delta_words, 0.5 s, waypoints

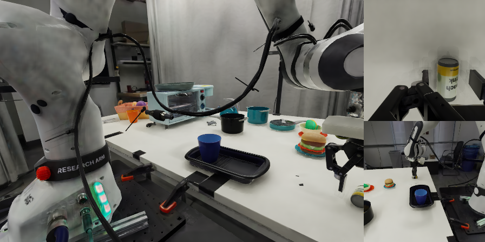R 364 268 328, 0 100 -1, -60 0 80, 58. Camera 289, -2 25 97, 100 6 0

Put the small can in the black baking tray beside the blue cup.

R right 2 down 6 away 2 tipaway 0 close 4
